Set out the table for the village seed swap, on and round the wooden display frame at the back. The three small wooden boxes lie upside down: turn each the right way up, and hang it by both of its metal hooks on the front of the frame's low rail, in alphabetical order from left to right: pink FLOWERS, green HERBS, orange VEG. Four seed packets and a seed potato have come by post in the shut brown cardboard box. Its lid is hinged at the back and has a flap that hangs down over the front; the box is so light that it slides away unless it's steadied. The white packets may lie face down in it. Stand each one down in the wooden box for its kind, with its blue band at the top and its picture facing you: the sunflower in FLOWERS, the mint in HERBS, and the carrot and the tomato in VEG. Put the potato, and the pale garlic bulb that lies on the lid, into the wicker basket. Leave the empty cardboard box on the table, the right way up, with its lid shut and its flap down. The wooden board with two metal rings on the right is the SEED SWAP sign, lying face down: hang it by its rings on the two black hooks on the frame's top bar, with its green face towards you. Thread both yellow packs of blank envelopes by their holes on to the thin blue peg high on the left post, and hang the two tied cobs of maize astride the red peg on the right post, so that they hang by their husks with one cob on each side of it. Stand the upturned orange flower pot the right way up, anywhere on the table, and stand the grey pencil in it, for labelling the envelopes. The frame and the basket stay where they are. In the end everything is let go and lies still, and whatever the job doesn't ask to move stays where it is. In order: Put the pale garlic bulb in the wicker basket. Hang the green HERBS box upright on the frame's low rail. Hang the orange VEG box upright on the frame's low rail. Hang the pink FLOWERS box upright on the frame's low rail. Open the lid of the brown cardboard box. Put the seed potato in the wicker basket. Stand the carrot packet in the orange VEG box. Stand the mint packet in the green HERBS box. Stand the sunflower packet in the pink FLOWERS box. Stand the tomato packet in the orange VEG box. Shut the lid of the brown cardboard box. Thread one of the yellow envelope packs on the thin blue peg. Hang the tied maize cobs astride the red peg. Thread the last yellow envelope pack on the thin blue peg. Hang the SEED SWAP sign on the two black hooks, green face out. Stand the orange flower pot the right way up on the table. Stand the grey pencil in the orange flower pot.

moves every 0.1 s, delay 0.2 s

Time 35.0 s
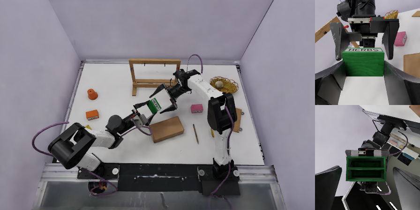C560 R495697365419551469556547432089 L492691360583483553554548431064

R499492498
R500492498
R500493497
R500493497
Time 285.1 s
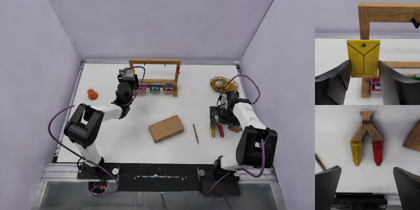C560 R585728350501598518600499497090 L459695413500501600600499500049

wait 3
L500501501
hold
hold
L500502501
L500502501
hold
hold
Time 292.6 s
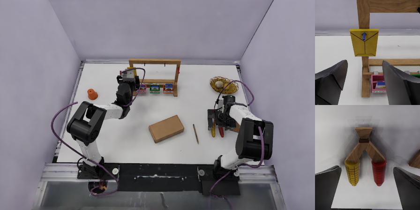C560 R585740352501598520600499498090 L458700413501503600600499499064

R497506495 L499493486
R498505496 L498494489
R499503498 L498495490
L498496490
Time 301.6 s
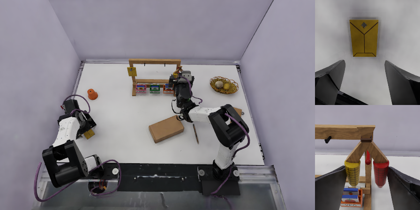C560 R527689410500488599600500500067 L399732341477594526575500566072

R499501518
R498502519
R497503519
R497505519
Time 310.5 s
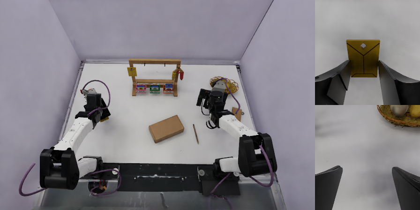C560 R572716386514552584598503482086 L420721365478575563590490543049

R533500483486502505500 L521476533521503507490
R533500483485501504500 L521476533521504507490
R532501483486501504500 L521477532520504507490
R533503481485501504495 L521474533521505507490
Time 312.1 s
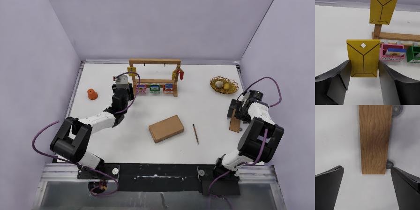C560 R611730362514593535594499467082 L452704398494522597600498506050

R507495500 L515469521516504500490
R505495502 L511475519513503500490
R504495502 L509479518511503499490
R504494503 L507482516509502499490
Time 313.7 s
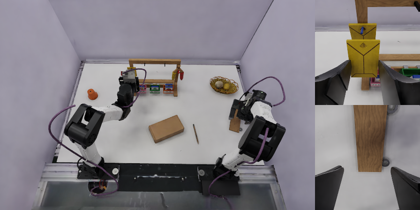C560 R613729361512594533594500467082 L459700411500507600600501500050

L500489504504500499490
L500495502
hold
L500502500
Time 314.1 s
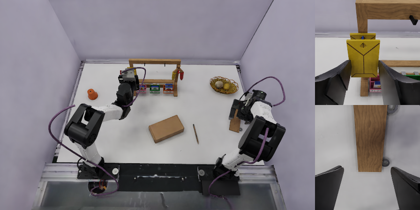C560 R613729361512594533594500467082 L459695412500501600600499500050

L500503500
L500503499
L500502499
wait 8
L499502500
L498502501
L498502501
L498502502
L497503503
L497503503
L498503503
L499503503
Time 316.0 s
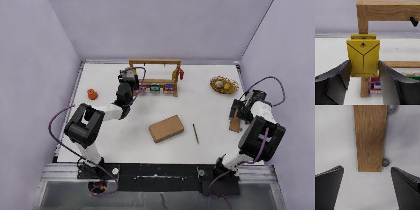C560 R613729361512594533594500467082 L459695412499501600600499501050

L500503502
L500502502
L500502502
L499501502
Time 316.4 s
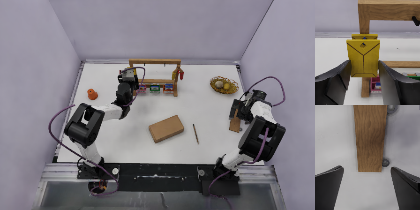C560 R613729361512594533594500467082 L459696412499501600600499501050

hold
L500498501
L501498501
L501498501
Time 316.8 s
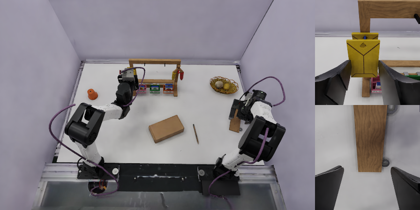C560 R613729361512593533594500467082 L458697413500502600600499500050

L501498501
hold
hold
hold
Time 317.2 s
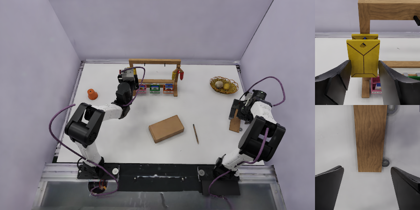C560 R613729361512593533594500467082 L458696413500502600600499500050

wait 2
L500501501
hold
L500501502
L500500502
L500499503
L500499503
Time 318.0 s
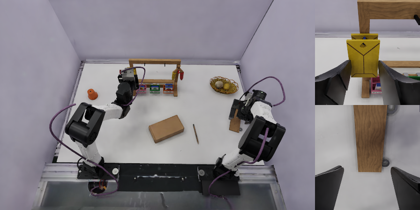C560 R613729361512593533594500467082 L459697413500502600600499500050

L500500502
L499501502
L499501502
L499500502
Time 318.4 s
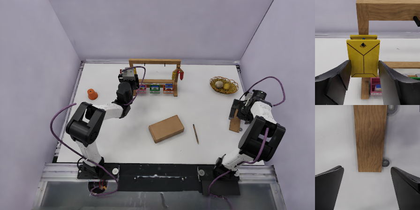C560 R613729361512593533594500467082 L459697414500502600600499500050

L499499503
L499499502
L499499502
L498499501
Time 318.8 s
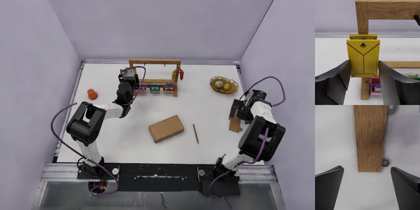C560 R613729361512593533594500467082 L459697415500502600600499500050

L498499501
L499498501
hold
hold
hold
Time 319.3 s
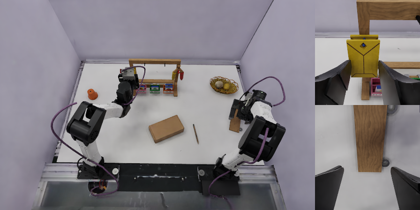C560 R613729361512593533594500467082 L459697415500502600600499500050

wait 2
L500500502
L500501505
L500502507
L499503508
L499502506
L499500504
L500499502
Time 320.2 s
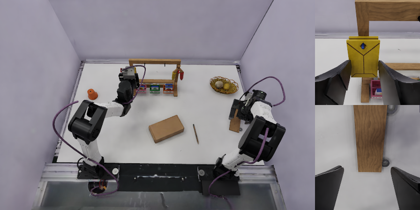C560 R613729361512593533594500467082 L459698417500502600600499500050

L500498501
L499498501
hold
hold
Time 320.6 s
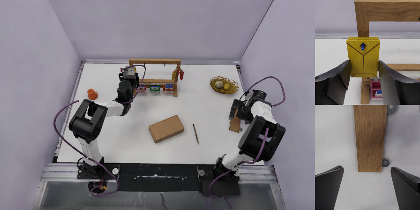C560 R613729361512593533594500467082 L459698418500502600600499500050

R501505498499499500500 L499499500501500500516
R503510497 L500499500501500500516
R504520500 L500499499500500500514
R504529501499499500500
R503536501 L500502492
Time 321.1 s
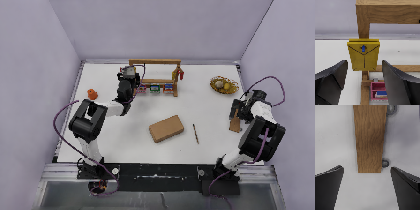C560 R614729362512593534594499467082 L459698418500501600600499500063

R501537500 L500502486
R501527500 L500501486
R500519499 L500500480
R499513496 L499494479
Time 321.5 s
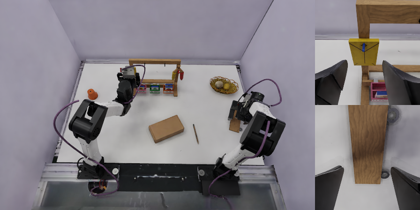C560 R615736364512593534595499468082 L458698417500501600600499500064

R498513494 L500491477
R496514492497499501500 L502490479
R496515491496499502500 L502492481
R495514490496499502500 L500494483
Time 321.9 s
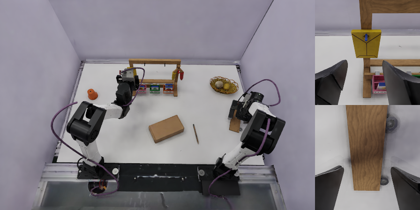C560 R616737366513592536595499468082 L458699414500503600600500500064

R495513490496499502500 L499495482
R495511490497500501500 L499495482
R495511490497500501500 L500494483
R496510491497500502500 L499494486
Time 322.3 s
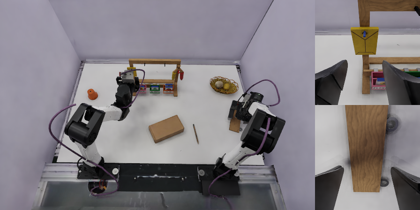C560 R616738366513592536595499468082 L458699411501503600600500499064

R497506495 L499495489
R499503498 L498496491
L499496491
L499496491
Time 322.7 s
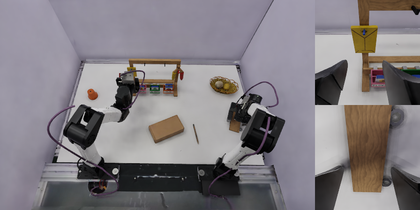C560 R615741364512593533595499468082 L458698409501502600600499499064

L499496491
L499496492
L499498496
L499500498
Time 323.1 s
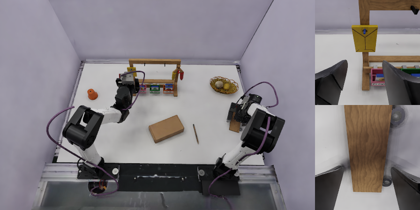C560 R615741363512594533595499468082 L458697408500502600600499500064

L499503500
L500503500
L501502500
L501502500
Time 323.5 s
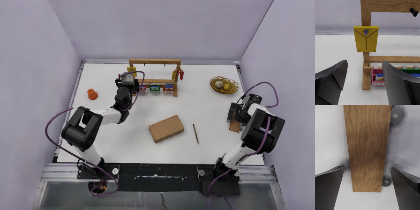C560 R615741363512594533595499468082 L458696407499501600600499501064

L501502500
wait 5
R500499501500500500461 L505500496501504501500
R500499500500500500462 L509498492503507502500
R500492500500500500473 L517494483506514504500
R499485499500500500488 L525485477510520505500
R490474498498501503488 L529477475513523505505
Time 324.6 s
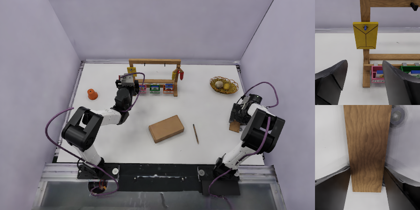C560 R615741363512594533595499468056 L458699405501502600600500499064

R480462498497502506488 L531471475516525504505
R478459500497502506490 L527473481514521503500
R470458504497503509490 L525476482513520503500
R461463503495504512490 L525478482512519504500
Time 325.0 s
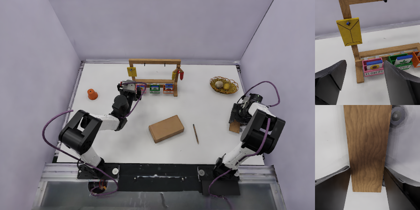C560 R613738361509595530594501467056 L464697398519496598598505481068

R453465502493505515490 L525478479512520504500
R463472500494505511490 L520481484510515503500
R462472499494505512490 L520481483510515503500
R460472498493506513490 L521482483510516503500
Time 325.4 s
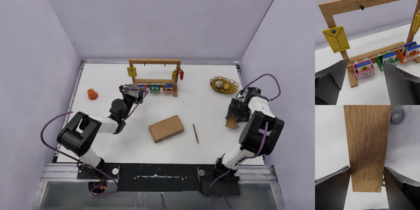C560 R604729363501597526593509465056 L470694393535489593594510466068

R455467500492506515490 L522483479511518504500
R463473501494505511490 L518485484509514503500
R462474499493505512490 L518484482510515503506
R459476496491506514490 L519484481510516503506
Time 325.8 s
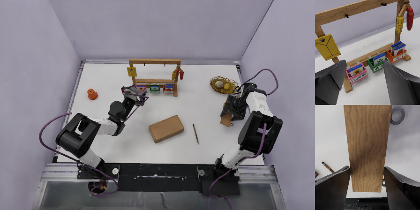C560 R595723364491597521591517462056 L475692389547485587588515455068

R453471498490506516490 L521484478511518504505
R449468499490506517490 L523483476511519504500
R448468497489506517490 L523482475512519504500
R447468495488507518490 L523483474512520504500
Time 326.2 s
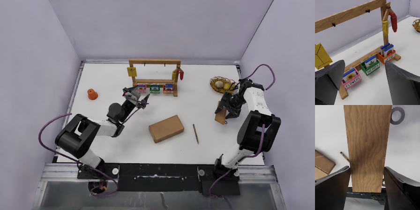C560 R585717364481597517587524457056 L479690385558481579581520445074

R460475495490506514490 L518487480509515504500
R460474495490506514490 L518488481509515504500
R459472495490506514490 L518488480509515504500
R452468496489505516490 L520488477510518504500
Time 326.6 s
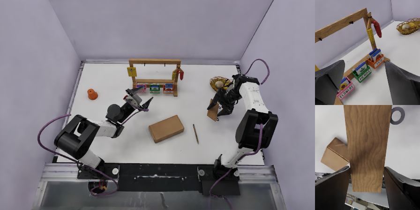C560 R573711365469594511581533452056 L485687379570477568571527435074

R448466496489505517490 L521487475510519505506
R447465496487506518490 L522486474511519504506
R447465495487507518490 L522485474511519504500
R447464495487507519490 L522485476511518504500
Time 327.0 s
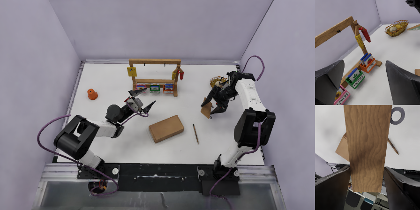C560 R561705365458590506575539447056 L490685374580476556560533428077

R447464495487507519490 L520485479511517504500
R448463496487506519490 L519483481511516503500
R448462497487506519490 L515483485509513502500
R448462497487506519490 L511486489508510502500
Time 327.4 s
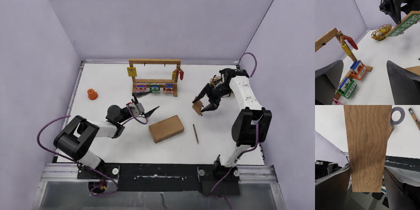C560 R548698365445584502566545440056 L495684367589477540546540421079

R448461496487506519490 L508487492506507501500
R448460497487506519490 L506489496505505501500
R450461499488506519490 L505490498504504500500
R454463500489506517490 L504491500503503500500
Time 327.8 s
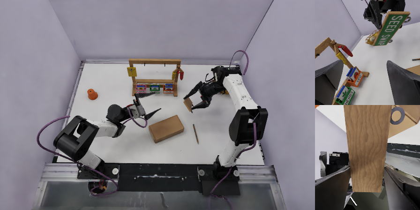C560 R535690365433575497557548433056 L498682363592476531539545420079

R462468501491505515490 L503492501503502500500
R467470502493504513490 L503492501
R472472501495503512490 L502492502
R475474501496502511490 L502493502
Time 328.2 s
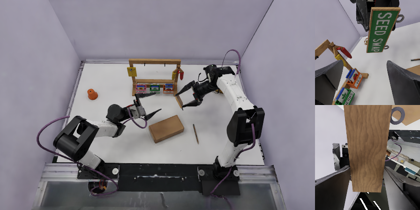C560 R524684364425566494547548426056 L498682363593476529537546419079

R477475499496502510490 L501497501
R480476498497501509490
R482478497497501508490
R484479496497500508490 L499502501
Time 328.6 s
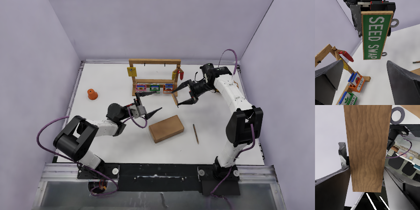C560 R518681366421560495542548423056 L499679363593475527537548420079

R484479495498500508490
R484479494498499507490
R486481493498499506490
R489482492498498506490
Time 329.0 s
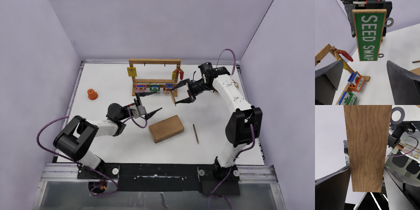C560 R516680367418558495538548421056 L499680363593475527536548420079

R492483492499498505490
R493484492499498505490
R493485493499498504490
R493485493499498504490
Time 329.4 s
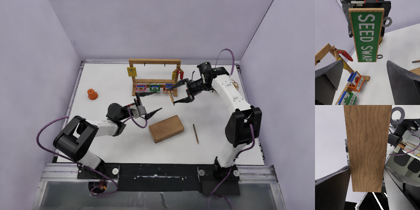C560 R514679367418556495538548420056 L499680363593475527536548420079

R494486493500499504490
R495487495500499503490
R498489497
R500492499
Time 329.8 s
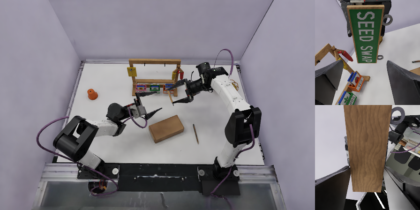C560 R513678366416554493537547420056 L499680363593475527536548420079

R501495499
R501499499
hold
hold
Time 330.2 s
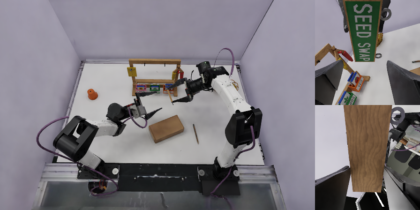C560 R512675365415553493537549421056 L499680363593475527536548420079

hold
L505499502
L510497503
L516495506
L521494508
L521496510499498499500
